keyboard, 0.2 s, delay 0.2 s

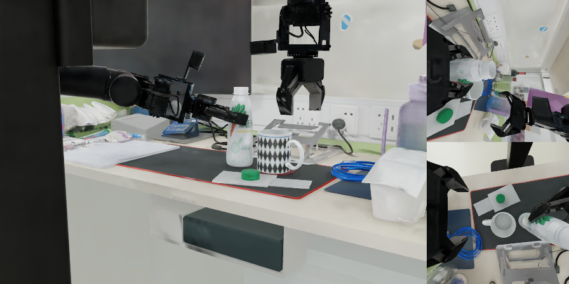R 185 124 985, 0 100 0, 69 0 72, 100. L 73 147 1141, 96 26 -3, -3 -1 -100, 57. Camera 267, 0 18 98, 100 0 0

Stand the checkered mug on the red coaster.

R> x1 L> a1 f1 x34
